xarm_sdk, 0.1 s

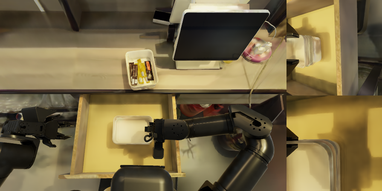R 321 -75 -75, 20 11 -97, 0 99 11, 4. L 285 315 94, 9 -45 -89, 99 -1 11, 39. Camera 151 2 867, 37 -3 -93, -1 -100 2
right.set_servo_cartesian([320.9, -74.9, -75.4, 173.6, 11.7, 178.4])
right.set_gripper_position(34)
left.set_servo_cartesian([285.5, 315.3, 93.9, 173.2, 26.8, 86.4])
left.set_gripper_position(316)

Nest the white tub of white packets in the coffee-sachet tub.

right.set_servo_cartesian([320.4, -75.2, -78.3, 174.0, 11.6, 178.5])
right.set_gripper_position(327)
left.set_servo_cartesian([285.4, 315.0, 93.7, 173.1, 26.9, 86.4])
left.set_gripper_position(325)
